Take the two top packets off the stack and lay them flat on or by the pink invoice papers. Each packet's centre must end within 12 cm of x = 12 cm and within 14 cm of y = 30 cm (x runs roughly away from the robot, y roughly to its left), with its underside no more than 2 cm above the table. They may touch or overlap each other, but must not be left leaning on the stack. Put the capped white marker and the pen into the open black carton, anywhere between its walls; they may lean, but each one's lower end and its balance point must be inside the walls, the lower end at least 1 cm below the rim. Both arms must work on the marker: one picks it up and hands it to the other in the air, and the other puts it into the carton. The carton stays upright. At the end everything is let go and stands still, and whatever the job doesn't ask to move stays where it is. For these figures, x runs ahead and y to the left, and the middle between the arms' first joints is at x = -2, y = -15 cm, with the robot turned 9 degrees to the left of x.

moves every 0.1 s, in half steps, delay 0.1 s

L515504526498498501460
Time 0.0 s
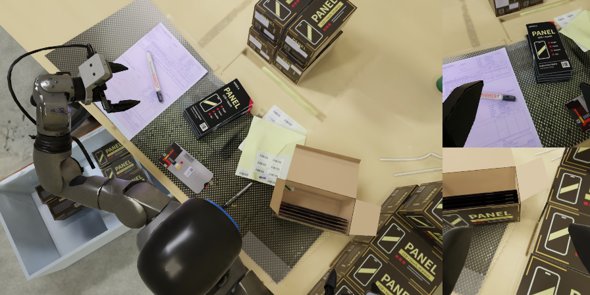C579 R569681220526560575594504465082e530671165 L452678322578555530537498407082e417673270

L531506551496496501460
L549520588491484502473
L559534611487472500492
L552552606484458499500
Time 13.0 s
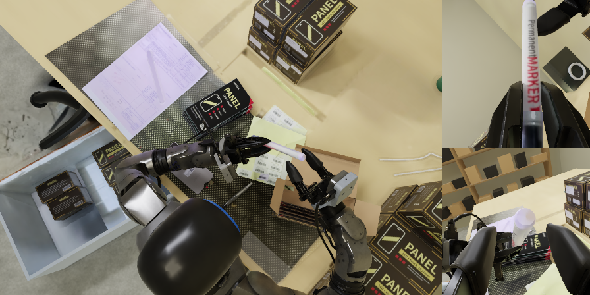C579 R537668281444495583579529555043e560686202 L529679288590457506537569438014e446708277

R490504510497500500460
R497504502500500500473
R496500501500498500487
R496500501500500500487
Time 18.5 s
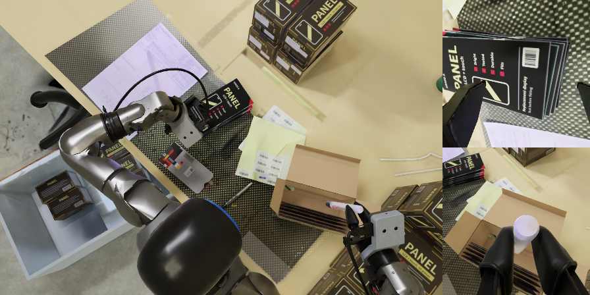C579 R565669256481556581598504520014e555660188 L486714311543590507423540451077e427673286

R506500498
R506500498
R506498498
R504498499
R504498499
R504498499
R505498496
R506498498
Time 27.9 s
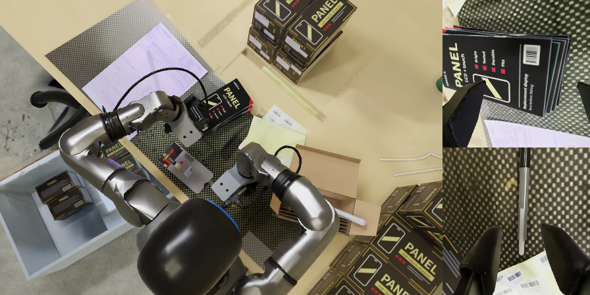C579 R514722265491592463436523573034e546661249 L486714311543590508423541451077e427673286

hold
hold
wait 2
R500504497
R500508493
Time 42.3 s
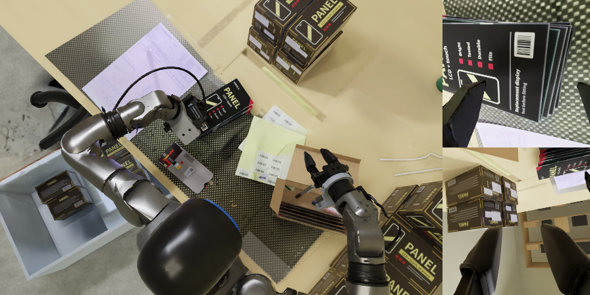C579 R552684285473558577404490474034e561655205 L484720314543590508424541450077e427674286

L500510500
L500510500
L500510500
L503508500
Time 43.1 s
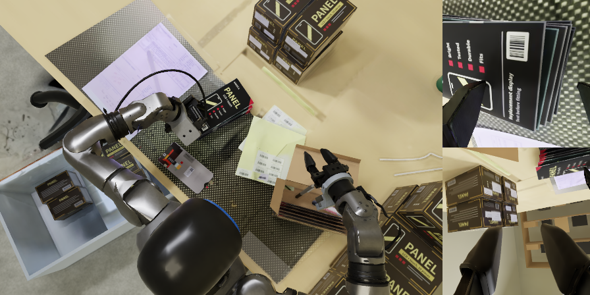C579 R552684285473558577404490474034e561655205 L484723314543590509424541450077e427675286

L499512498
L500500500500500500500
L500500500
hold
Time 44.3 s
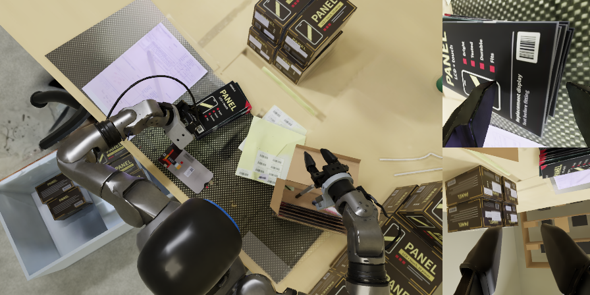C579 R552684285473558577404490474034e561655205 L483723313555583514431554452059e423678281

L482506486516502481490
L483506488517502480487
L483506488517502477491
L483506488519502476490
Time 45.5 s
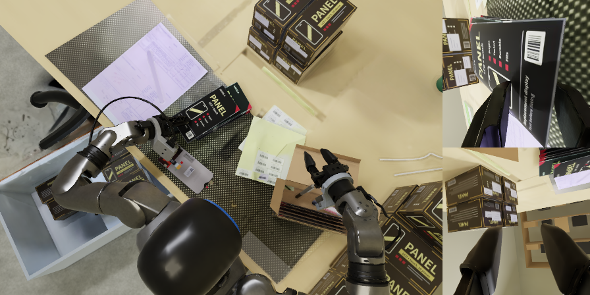C579 R552684285473558577404490474034e561655205 L479722311577556531453582468034e419685264

L495508494
L497506492
L497506492
L498506494
L498506494
L497506492
L497506492
L498506494
L498506494
L498506494
L498506494
L498506494
L498506494
L498506494
L498506494
L500490497
L504474499
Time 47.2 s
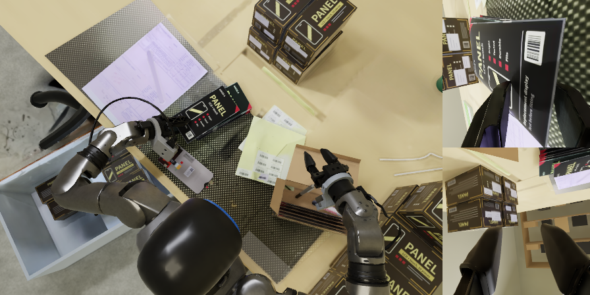C579 R552684285473558577404490474034e561655205 L479722311577556531453582468034e418685264

L505456504500500500491
L510438510501498494491
L516424515504498492488
L520416517504498492491
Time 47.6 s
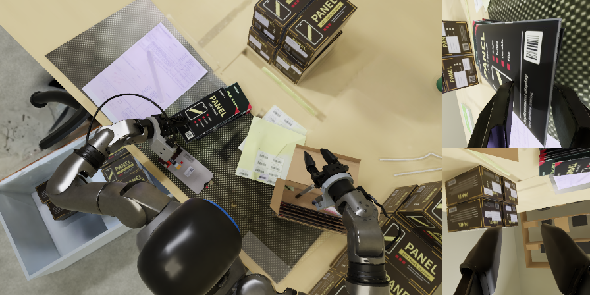C579 R552684285473558577404490474034e561655205 L479717310575560529449579466027e418681265

L524416519504500492489
L527418519504500492492
L527428519504498492489
L524438519502498493492
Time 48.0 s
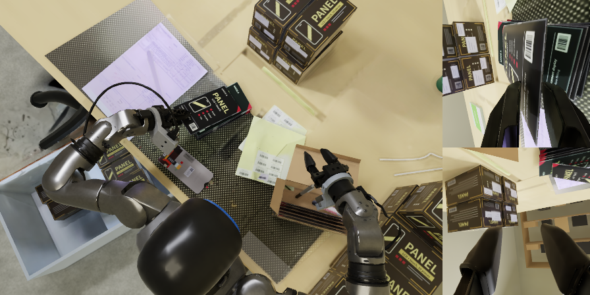C579 R552684285473558577404490474034e561655205 L481707312575560528449579467017e417678267

L516434515502498493487
L507424510502498493489
L469438536504478492493
L439448566509458486493
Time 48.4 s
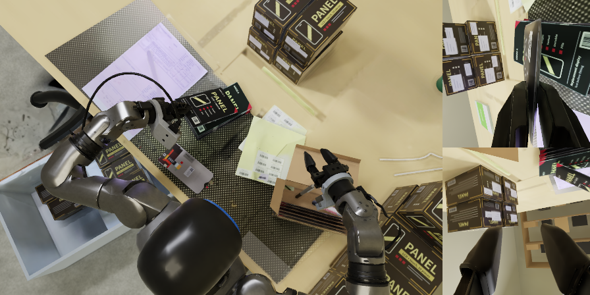C579 R552684285473558577404490474034e561655205 L483697314574560530449579466008e418675269

L407474586509442488493
L392490589507436492493
L392502582506436498493
L396504574504440499493
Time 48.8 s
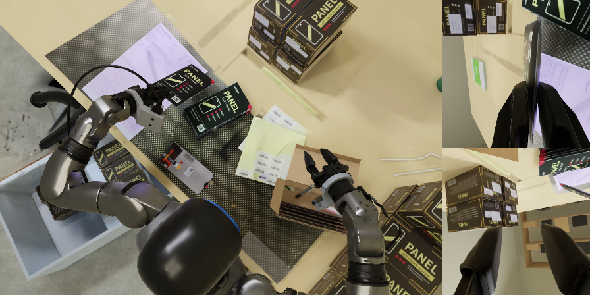C579 R552684285473558577404490474034e561655205 L467695326562558553465581452008e416677265

L419500556504454499493
L439498541504464499493
L467492525506480498493
L485488516506490498493
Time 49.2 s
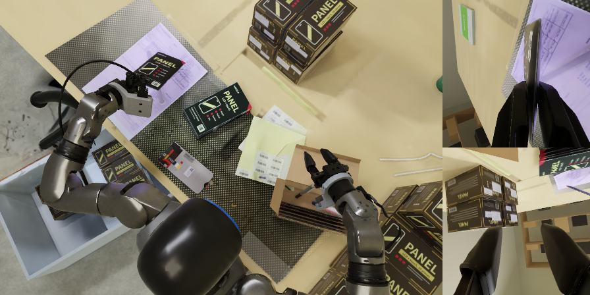C579 R552684285473558577404490474034e561655205 L453698334545560566478579443008e416678264

L494486512508496497493
L497484510508498497493
L499484508508498497493
L500484510508498497493
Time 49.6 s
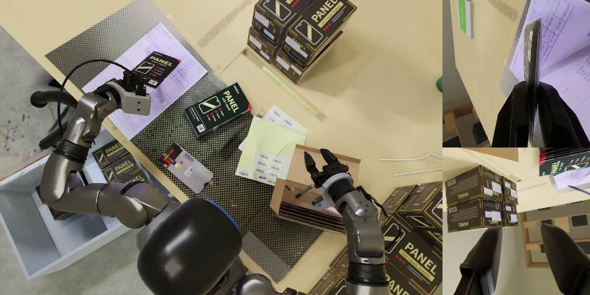C579 R552684285473558577404490474034e561655205 L452699335544561566479579442008e416678264

L500484510508498497493
L500484510508498497493
L502484509508498497493
L502484509508500497493
L502484509508500497493
L502484509508500497493
L502484509508498497493
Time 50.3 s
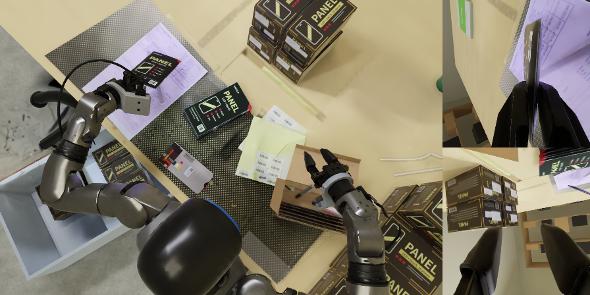C579 R552684285473558577404490474034e561655205 L452699335544561566479579442008e416678264

L502484509508498497493
L502484509508498497493
L502484509508500497493
L502484509508500497493
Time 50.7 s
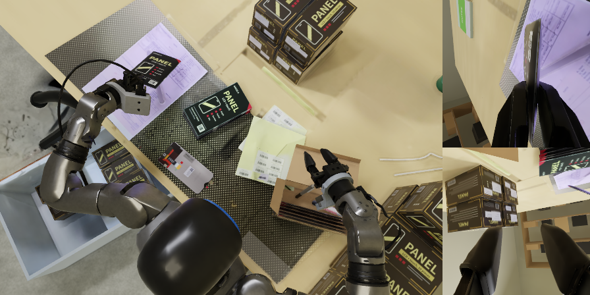C579 R552684285473558577404490474034e561655205 L452699335543561567479579442008e416678264

L500484507508500497493
L500486507508500497493
L500486507506500498493
L499486508506498498493
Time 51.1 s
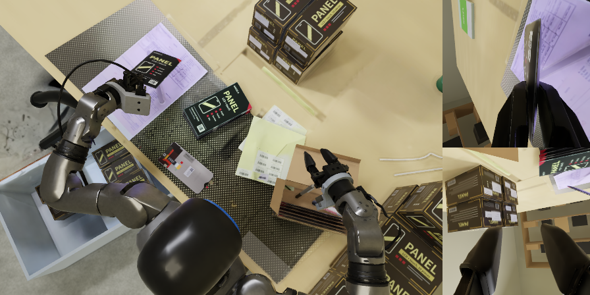C579 R552684285473558577404490474034e561655205 L452698335544560567479579443008e416678263

L499488508505498496493
L500488507505498496493
L500488507505498496493
L500488507506498498493
L502488506506500498493
L502488506506500498493
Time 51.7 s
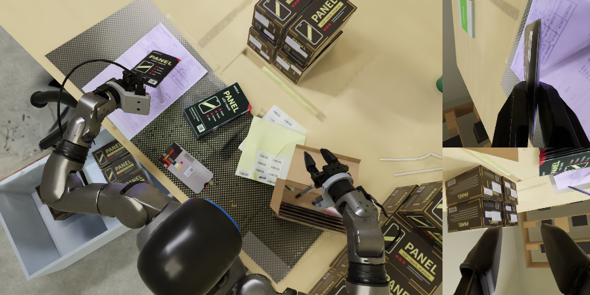C579 R552684285473558577404490474034e561655205 L452698335543560567479579443008e416678264

L500506510508500497493
L500526513512500496493
L494538502509500496514
L493542490506500498509
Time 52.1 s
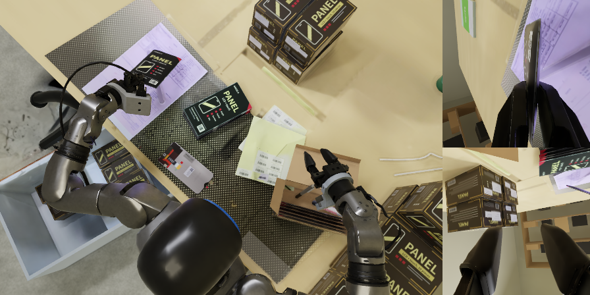C579 R552684285473558577404490474034e561655205 L452700336544558569480581445008e417679263

L494536485504500499507
L495534484
L496532485
L498534487
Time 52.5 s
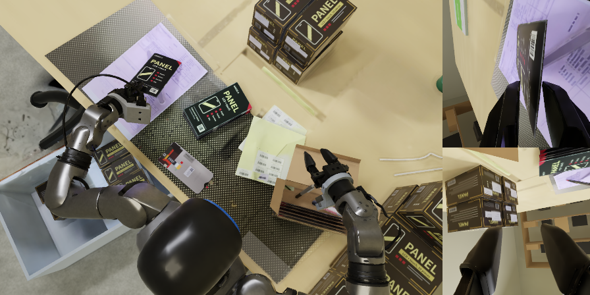C579 R552684285473558577404490474034e561655205 L450710333543558569480581445018e417682259

L497536490504502499505
L497538492503500498505
L498538494503500498506
L499538496
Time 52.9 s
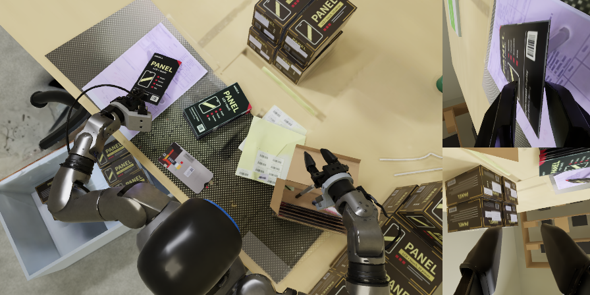C579 R552684285473558577404490474034e561655205 L449717330544557569480581445024e417685257

L496522488
L493506480
L491494472
L491488469508502497500
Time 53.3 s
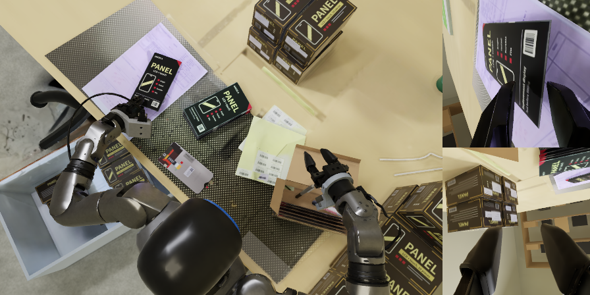C579 R552684285473558577404490474034e561655205 L447723327543558569480580444026e418686254

L496470478508502497500
L499458488506502498500
L502452496506502498500
L500454497506500495500
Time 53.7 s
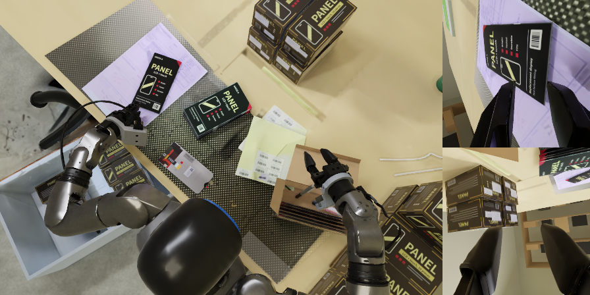C579 R552684285473558577404490474034e561655205 L446720322543558569479581445026e417683249

L502468499504498495500
L504480502504498495500
L504488505
L499490506
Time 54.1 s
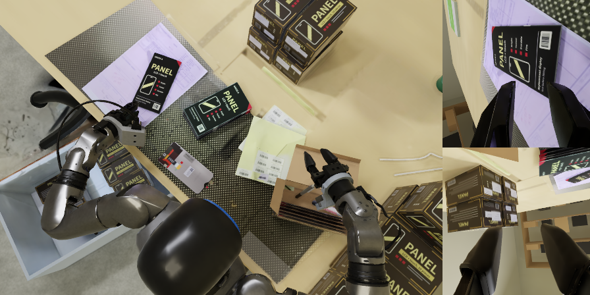C579 R552684285473558577404490474034e561655205 L446716321543557569479581446026e417681248

L501490504
L501490504
L501490504
L501490504
L501490504
L500494503
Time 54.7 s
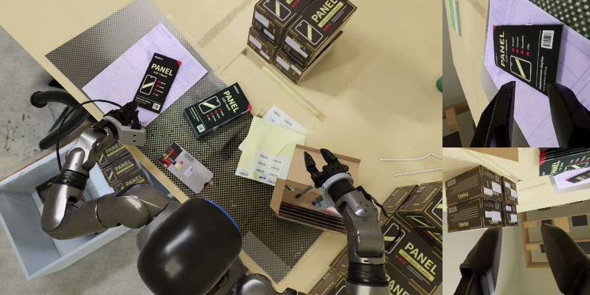C579 R552684285473558577404490474034e561655205 L446715321543557570480582446026e417681248

L501496502
hold
hold
L519488508512502506538
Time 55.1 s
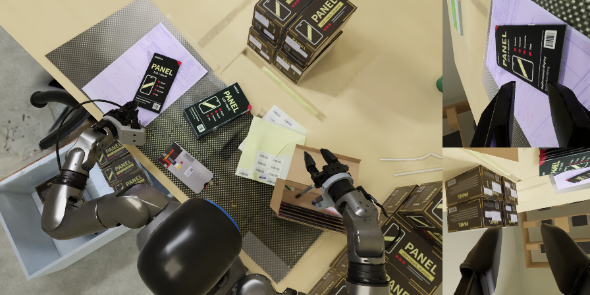C579 R552684285473558577404490474034e561655205 L446715322544556570480582446026e417682248

L538478517524502512538
L579472518530514530524
L611470514528526544506
L618484493505538549500
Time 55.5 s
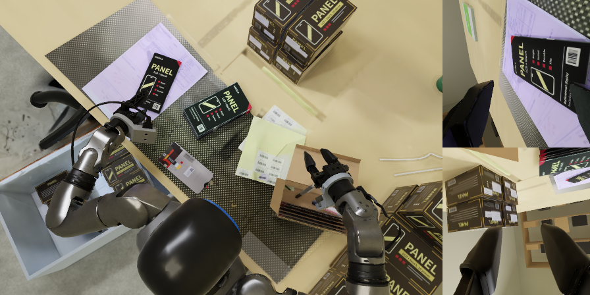C579 R552684285473558577404490474034e561655205 L453712324542551575474586456064e417684249

L607500476481540547500
L587518462459538541500
L573526454448534534500
L554532452442528529500
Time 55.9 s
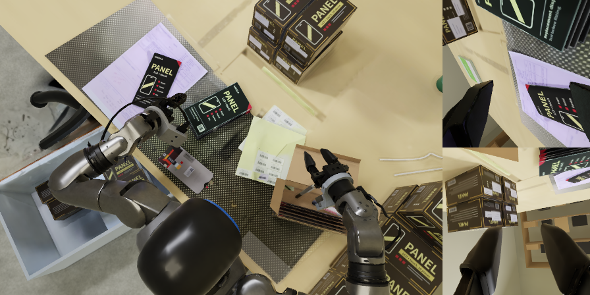C579 R552684285473558577404490474034e561655205 L474709322544566560440572465064e418682267

L543534455442524526500
L528530464453516521500
L517526472462512516500
L505518484477504510500
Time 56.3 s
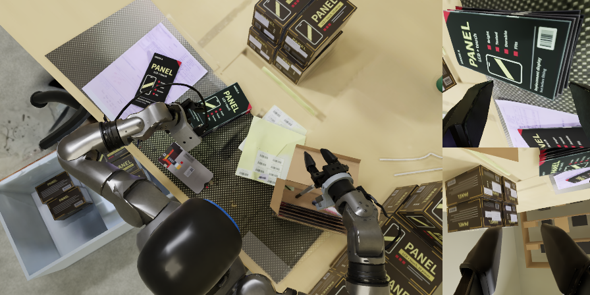C579 R552684285473558577404490474034e561655205 L484714313539588525422547458064e425675283

L501510494491502504500
hold
L499498506
L499498506
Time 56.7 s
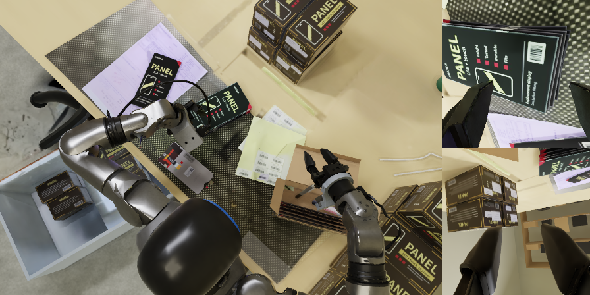C579 R552684285473558577404490474034e561655205 L485716311537591518421541455064e426673285

L500496507
L502496509
L503496508
L503496508
L502496506
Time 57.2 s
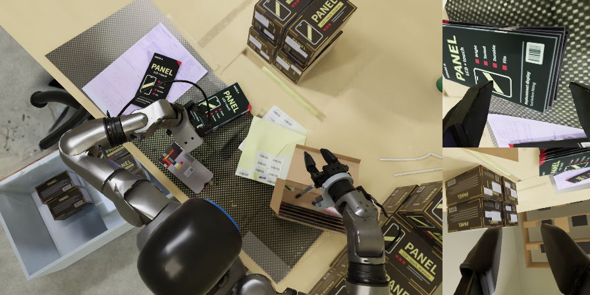C579 R552684285473558577404490474034e561655205 L484716311537591517420541455064e426674285

L502496506
L502494506
L502494506
L502494506
L502496506
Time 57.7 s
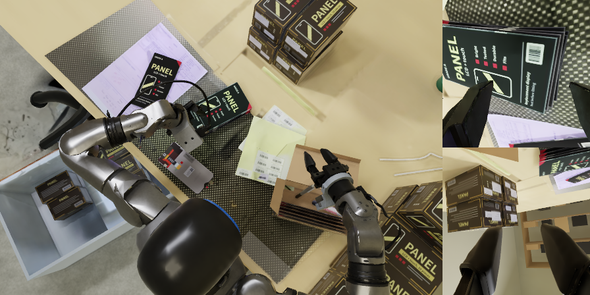C579 R552684285473558577404490474034e561655205 L484716311537591517420541455064e426674285

L500496507
L500496507
L500496507
L502496509
L502496509
L502496506
L501498504
L501498504
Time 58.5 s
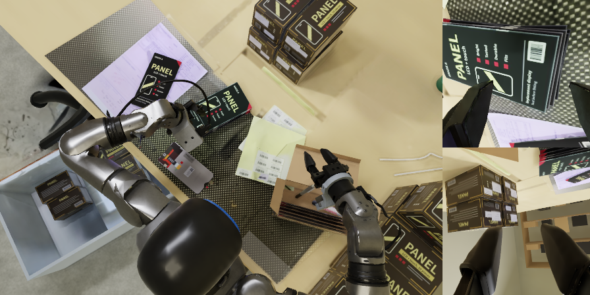C579 R552684285473558577404490474034e561655205 L485716312537591518421541455064e426674285

L501498504
L501498504
L500500507
L497504510
L496506511
L496506511504500502500
L496506511
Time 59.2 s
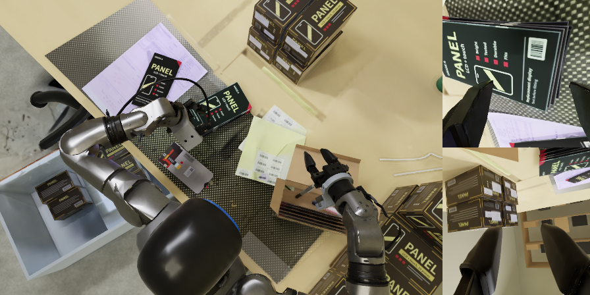C579 R552684285473558577404490474034e561655205 L484716312537591518421541455064e426674285

L494506512
L496504511
L498506507
L498510504
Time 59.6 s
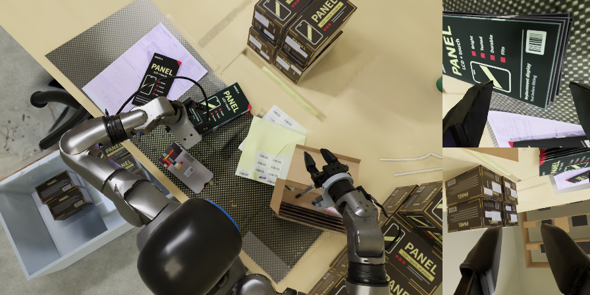C579 R552684285473558577404490474034e561655205 L483718314536591519420541455064e426674285

L500512503
L500508503
L500508503
L501508504
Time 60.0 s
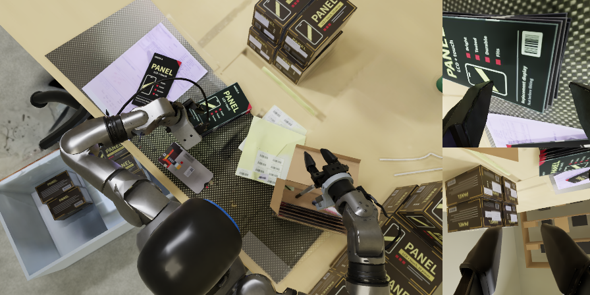C579 R552684285473558577404490474034e561655205 L483719314536591519420541456064e426674285

L501510504
L500508503
L500508503
L501508502
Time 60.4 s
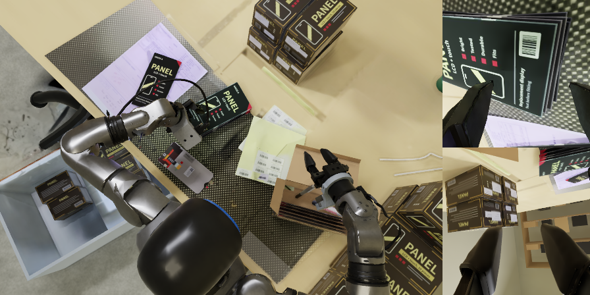C579 R552684285473558577404490474034e561655205 L483721314536591519420541455064e427674286

L501512502
L500508503
L500508503
L501508504
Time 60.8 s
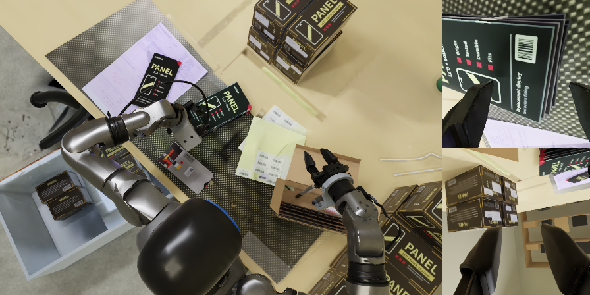C579 R552684285473558577404490474034e561655205 L483723314536591519420541456064e427674286

L500508503
L500508503
L500508503
L500508503
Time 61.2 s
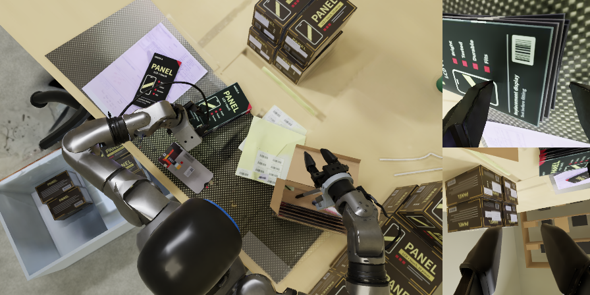C579 R552684285473558577404490474034e561655205 L483724314536591519420541456064e427675286

L502508503
L501510502
L500500500
L500500500500500500500
